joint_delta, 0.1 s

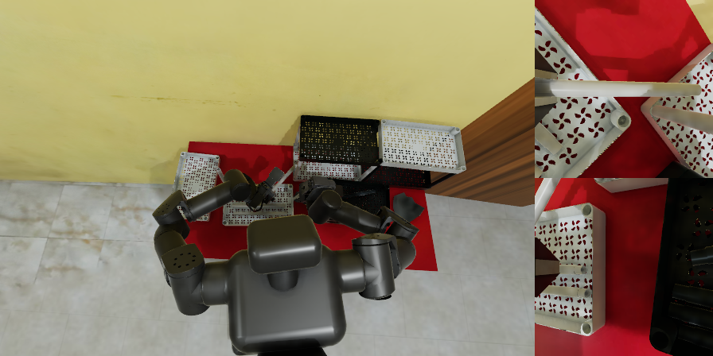R joints -16 -41 50 -130 -151 -66 -71, 299 -114 131, 2 35 -94, -100 8 0, 0. L joints -45 30 -74 -103 85 59 42, 347 0 84, 26 -27 -93, -73 -68 -1, 17. Camera 25 26 1290, 31 -2 -95, -9 -100 -1

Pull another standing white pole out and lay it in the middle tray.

L504507502491503499504483
